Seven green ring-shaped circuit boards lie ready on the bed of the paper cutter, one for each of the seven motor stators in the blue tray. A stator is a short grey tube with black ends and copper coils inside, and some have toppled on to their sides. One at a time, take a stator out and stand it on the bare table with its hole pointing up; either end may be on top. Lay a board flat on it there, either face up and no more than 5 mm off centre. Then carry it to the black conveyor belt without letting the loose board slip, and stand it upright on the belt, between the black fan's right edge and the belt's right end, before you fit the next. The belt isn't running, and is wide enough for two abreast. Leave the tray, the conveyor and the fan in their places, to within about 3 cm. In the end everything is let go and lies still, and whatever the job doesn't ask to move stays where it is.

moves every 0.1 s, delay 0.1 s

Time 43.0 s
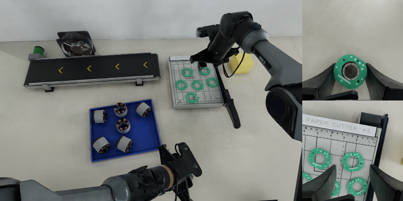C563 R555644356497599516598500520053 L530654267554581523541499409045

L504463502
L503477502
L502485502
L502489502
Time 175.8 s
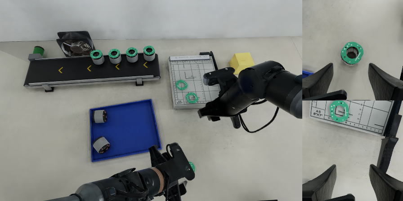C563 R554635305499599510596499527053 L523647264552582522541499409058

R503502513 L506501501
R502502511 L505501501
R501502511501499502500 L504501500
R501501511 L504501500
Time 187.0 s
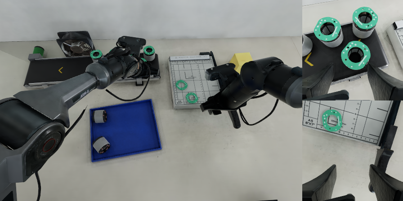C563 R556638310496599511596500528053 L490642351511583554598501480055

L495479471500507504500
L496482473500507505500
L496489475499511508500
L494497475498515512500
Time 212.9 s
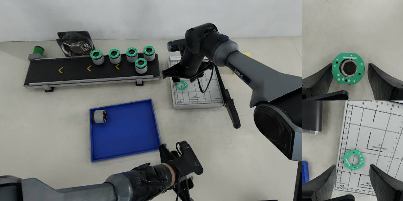C563 R531644339497599510598501522053 L529657267550584522541499409056

L503498502
L502498502
L502498501
L502498501
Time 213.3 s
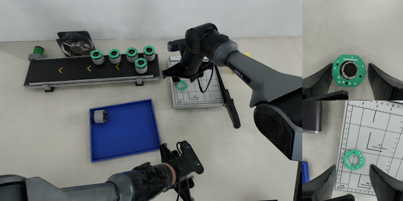C563 R531644339497599510598501522053 L530657268550584522542499409056

L502499501
hold
L501500500500500499481
L500500500500500500481
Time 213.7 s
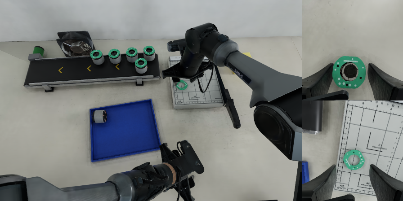C563 R531644339497599510598501522053 L530657268551583523542500409051

L500500500500500500492
L499500500500500500495
L499500500500500500494
L499500500500500500494
L499494499499500500504
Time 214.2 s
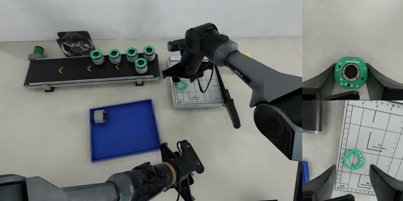C563 R531644339497599510598501522053 L530657268551583523542500409043

L500488499
L500474499
L500460500
L503458502
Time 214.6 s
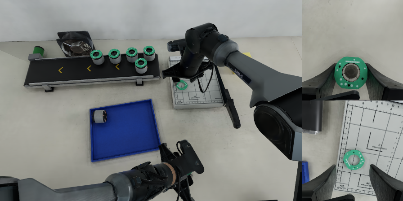C563 R531644339497599510598501522053 L529653267549584521541499409043

L504463503
L503476503
L502485502
L502489502
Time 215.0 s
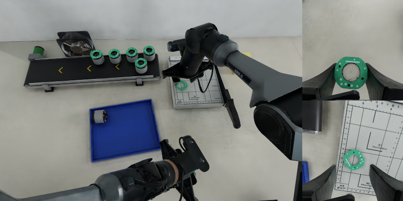C563 R531644339497599510598501522053 L530647267549584521541499409043

L503489502
L504489503
L504489503
L503491502
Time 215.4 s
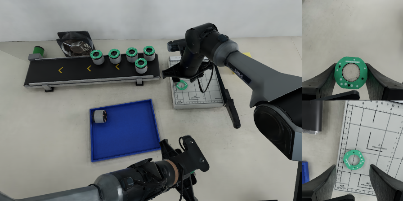C563 R531644339497599510598501522053 L530646268550584522541499409043

L502494502
L501497501
hold
hold
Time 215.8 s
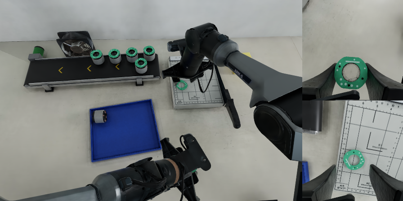C563 R531644339497599510598501522053 L531644268551583522542499409043

hold
L495499507501498500500
L491499514500496500500
L484498525500492500500
L479499532500490501500
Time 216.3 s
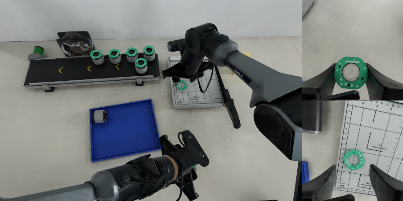C563 R531644339497599510598501522053 L529643271551583524544499410043

L476500535499488501500
L474501536499488501500
L474501536499488501500
L475500535499488501500
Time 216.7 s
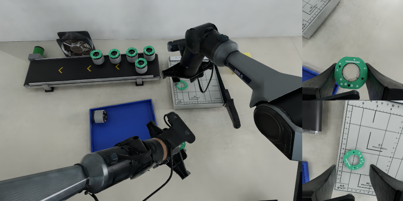C563 R531644339497599510598501522053 L521642285546583532558499418043

L481500525499491501500
L483499526499491500500
L482497531500490500500
L479497536500489500500
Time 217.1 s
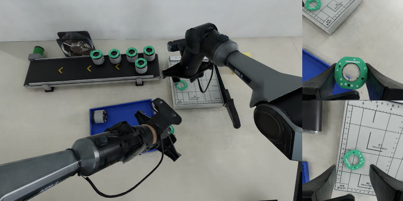C563 R531644339497599510598501522053 L514641295542583537567499426043

L483499528500491500500
L483501527499491501500
L481502530499490501500
L478503534499489501500
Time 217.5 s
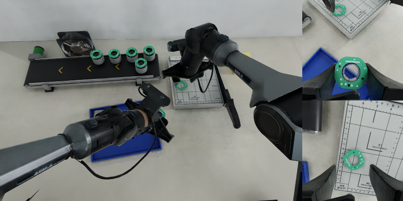C563 R531644339497599510598501522053 L508639305538582542575499434043

L482504527499491501500
L482504527499492501500
L481504530498491501500
L479503534498490501500
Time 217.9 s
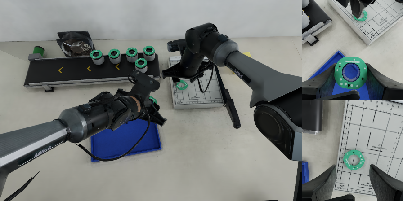C563 R531644339497599510598501522053 L501638316533582546582499443043

L482504527499492501500
L483504526499492501500
L482504529499492501500
L479503534499491501500
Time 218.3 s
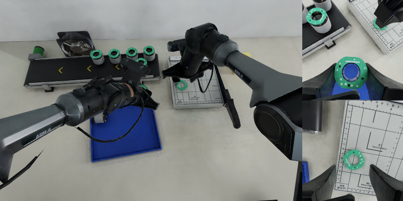C563 R531644339497599510598501522053 L495637325529582549587499450043

L482504527499492501500
L482504527498492501500
L481504530498492501500
L479503534499492501500
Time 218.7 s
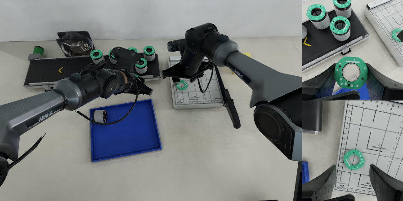C563 R531644339497599510598501522053 L489637335524582551591499459043

L482503527499493501500
L483505527499493501500
L483507530498493500500
L483507530499493500500
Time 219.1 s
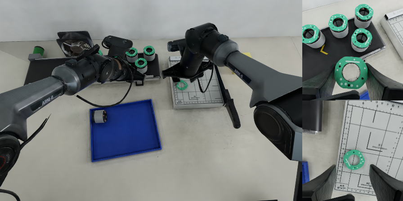C563 R531644339497599510598501522053 L482636345519582553594500467043

L485513529499494501500
L489519528499495501500
L496522519498497501500
L499522511
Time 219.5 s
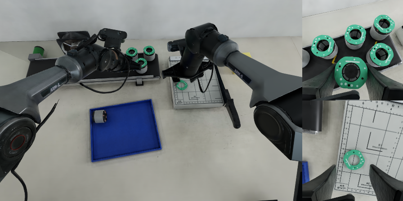C563 R531644339497599510598501522053 L478639356515582555597500474043

L500518504
L501514502
L501511501
L501509501
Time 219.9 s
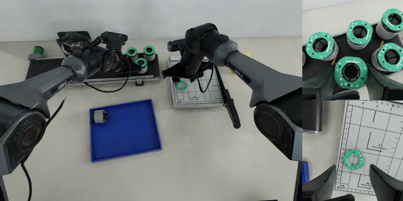C563 R531644339497599510598501522053 L477644357514584553597500475043

L501507502
L501506501
L501506500
L500506500
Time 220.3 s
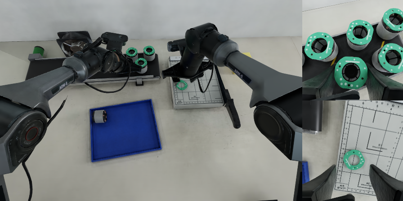C563 R531644339497599510598501522053 L477645357514583553597500475043

L500506500
L501506500
L500506500500500500514
L500504499500500500512
L500503498500500500507
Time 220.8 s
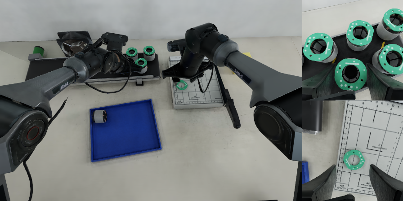C563 R531644339497599510598501522053 L478645358514583554597500475051

L499505497
L499504497
L499502498
L497499491
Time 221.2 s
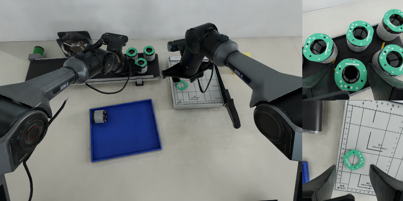C563 R531644339497599510598501522053 L477645358514583555597500475055

L496496484
L493486475
L492475470
L490471467500504503500
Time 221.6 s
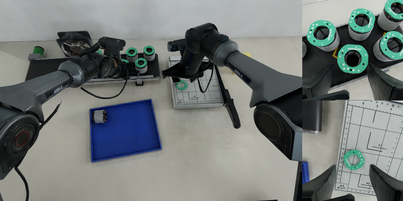C563 R531644339497599510598501522053 L475644351513584553597500475055

L490472466499507506500
L494481476498507506500
L495494479496511510500
L494502480494515513500
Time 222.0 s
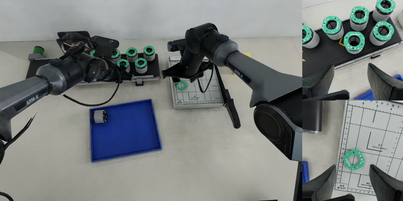C563 R531644339497599510598501522053 L471635342512585551595505470055

L493506478492518516500
L493506477491519516500
L493506477491519515500
L494505478491520515500
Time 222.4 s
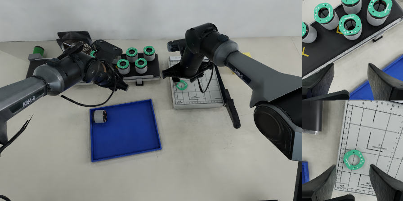C563 R531644339497599510598501522053 L468638336506591541585517451055

L494504478491521514500
L494504478490521514500
L494503479490521513505
L494503479490521512505
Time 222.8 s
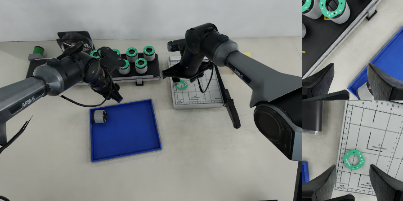C563 R531644339497599510598501522053 L465640329501595531572521434056

L494502480490522511500
L494503480489522510500
L494503479488522510500
L494503479488522509500
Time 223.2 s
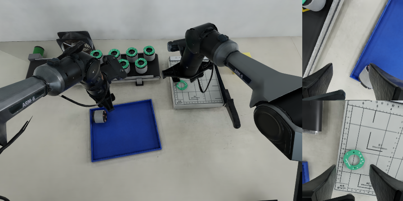C563 R531644339497599510598501522053 L462642323495598520552520417059

L494504479487522508500
L495505480488521507500
L497504485490515505500
L498505486491512504500
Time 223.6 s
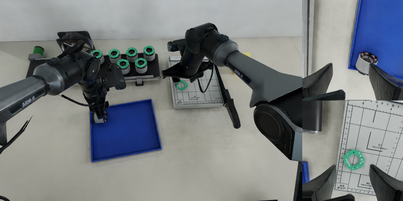C563 R531644339497599510598501522053 L459642317490599510528512405059

L498505487491511504500
L499505488492511504500
L499505488492511503500
L500503491494508502500
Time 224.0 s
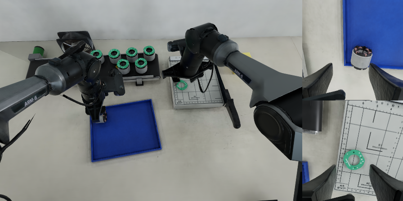C563 R531644339497599510598501522053 L458643314487599504518506402059

L500503491493508502500
L499504490493508502500
L499504490493508502500
L500503492494506501500
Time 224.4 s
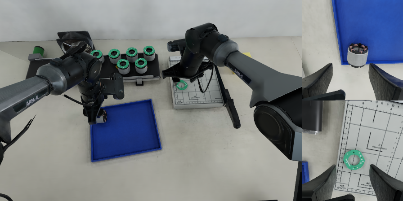C563 R531644339497599510598501522053 L457644313486599501511503401059

L501503493496504501500
L502502495497502501500
L502502495497501500500
L502502496497501500500
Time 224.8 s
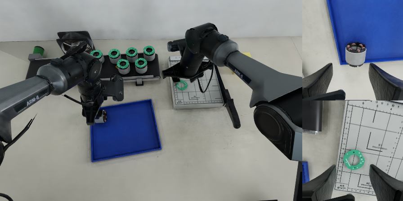C563 R531644339497599510598501522053 L457644312485599499508500400059

L502502496497501501500
L502502496
L502501498
hold
hold
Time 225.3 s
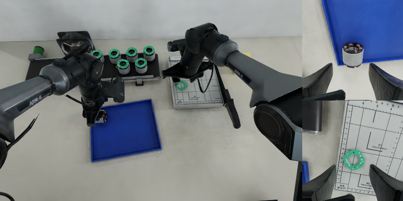C563 R531644339497599510598501522053 L457644311484599497507498400059

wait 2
L500502498
L499504496500499500500
L499506496
L499507497
R501506501498501500500 L499509499500498503500
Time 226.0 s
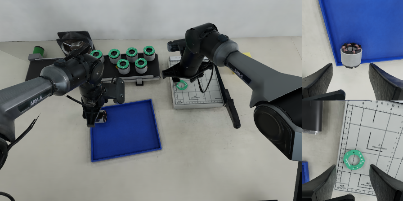C563 R531644339497599510598501522053 L457645310484599496507497400059

R501512502497501499500 L499510499500498507500
R502518503495501498500 L498514499501498514500
R502522502494501497500 L495515502502499519500
R503519501495501498500 L494516502503499521500
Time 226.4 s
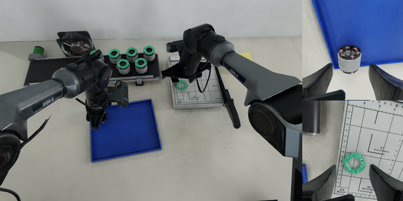C563 R530647340498600507598500521053 L458649309476597495508497400059

R503515500497501499500 L493517502503499520500
R503511499 L494515502501499514500
R503509500 L494513502499499508500
R503507500 L495507502500499504500
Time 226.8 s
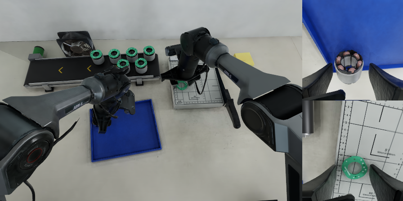C563 R531651340500600504598500521053 L457655309458591495507498400059

R503507499 L496503502
R503506500 L497500502
R503506500 L497499502
R503506500 L498499502
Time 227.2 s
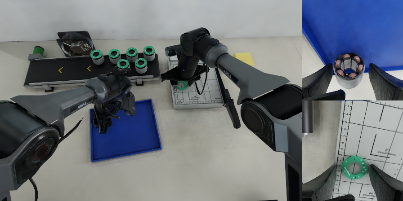C563 R531651340500600504598500521053 L456656309456590494508497400059

R503506500 L498499502
R503505500 L498499502
R502505500
R502504500500500500483 L499500500500500500477
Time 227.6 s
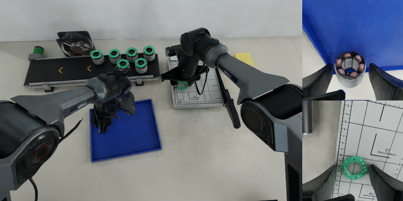C563 R531651340499600503598500521053 L456656309456589495508498400059

R502504500500500500483 L500500500500500500477
R502504499499500499491 L500500500500500500489
R503504499499500499493 L500500500500500500494
R503503499499500499493 L499500500499500500494
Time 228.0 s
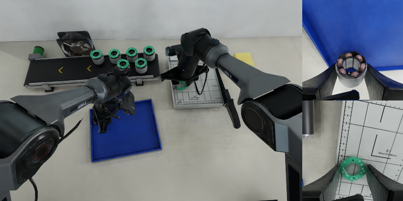C563 R530651340498600504598501521043 L456656309455589495508499400043

R503503499499500499493 L500500500499500500494
R503498499500500499504 L500492500501500499504
R502494499 L500485500503500497500
R502484499503500501490 L500477500501499489500
R502474499505500501490 L501470500499499481500
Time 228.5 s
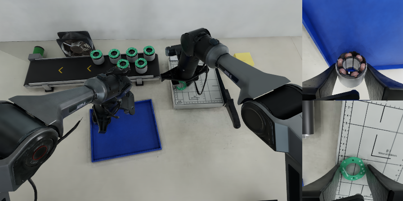C563 R531651340498600504598501520043 L456654309457590496508499400043

R501470500505500502504 L503469501499500476500
R497468503506499502500 L503470501500501475500
R495472505506499502500 L503476500502501480500
R494477503505499502490 L503482500502501484500
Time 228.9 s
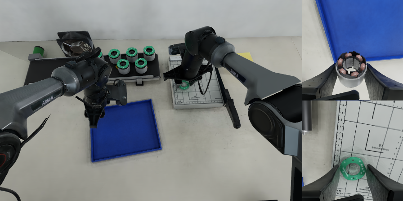C563 R532648340498600506598501520043 L456645309481598494509496400043

R495481503504499502504 L503486501503501488500
R495483503503499502500 L503490501503501491500
R494482504504499502500 L503492502503501494500
R494482504504499502490 L502494502502501497500
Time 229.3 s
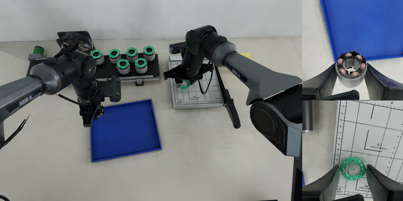C563 R533647339498600506598501520043 L457643309489599495508496400043

R494484503503499501490 L502495502502500498500
R495489502502499501504 L502495502502500498500
R496494500 L502495502502500498500
R498498499 L501496502
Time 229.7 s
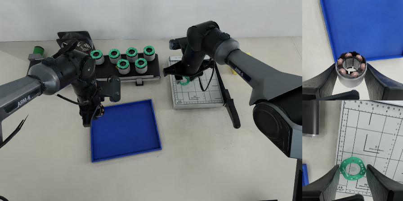C563 R532643341497599510598501520043 L457642309490599496508496400043

R498499499 L500497502
hold
hold
hold
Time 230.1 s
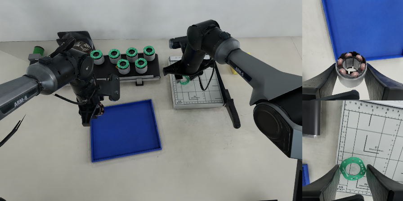C563 R532643341497599510598501520043 L457641309491600496508497400043

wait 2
R500501500500500500490
R500501500500500500504 L507501496503500498500
L513501492506499497500
R500501500500500500490 L524502486510498494500
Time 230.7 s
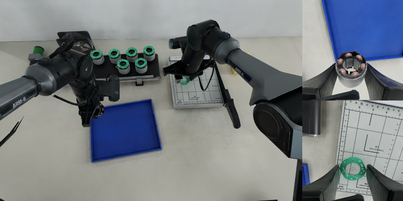C563 R532643341497599510598501520043 L457641309492600498508499400043

L535503482513497491500
R500501500500500500504 L533503484512497491500
L535502484512496490500
L537502482512496488500
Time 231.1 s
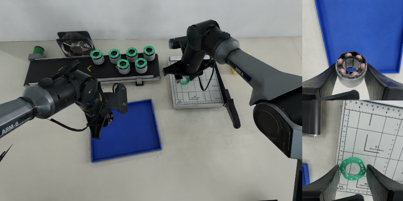C563 R532643341497599510598501520043 L466642303500599511510511401043

L534501484511496488500
L535501484510496486500
L538501482510496485500
L534501485509497486500
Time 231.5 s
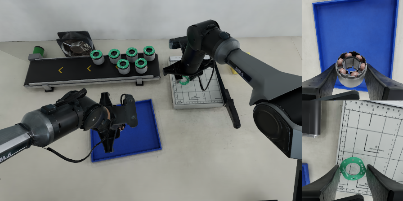C563 R532643341497599510598501520043 L476643297511597523515521403043

L536501484508497484500
L538500483508497482500
L534499485506497484500
L536499484505497483500
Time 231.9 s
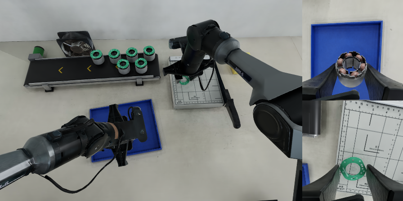C563 R532643341497599510598501520043 L488645290527591532522527406043

L539499483505497481500
L534498486504498483500
L535498485503498482500
L538500482502498480500
